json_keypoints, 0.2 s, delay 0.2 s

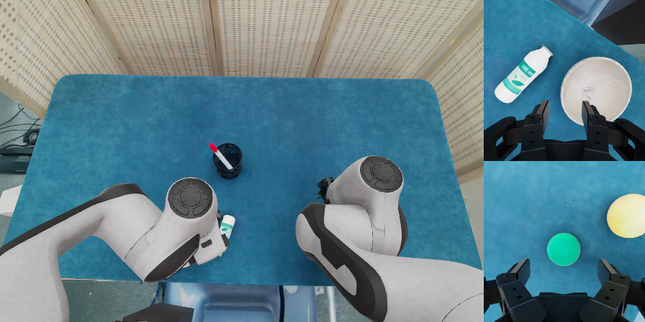R 422 -197 103, 0 0 -100, -93 -37 0, 76. L 312 141 123, -7 12 -99, -59 80 14, 38. Camera 244 6 876, 35 6 -93, 14 -99 -1
{"right": {"points": [422.1, -197.3, 223.1, 466.3, -178.9, 103.0, 377.0, -214.9, 103.2]}, "left": {"points": [320.7, 127.0, 241.9, 295.4, 164.3, 127.0, 329.5, 118.0, 119.1]}}

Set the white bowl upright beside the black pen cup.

{"right": {"points": [422.1, -197.2, 223.1, 466.1, -179.0, 103.0, 377.2, -214.8, 103.2]}, "left": {"points": [325.8, 121.5, 238.8, 298.0, 160.6, 125.1, 332.1, 114.3, 115.7]}}
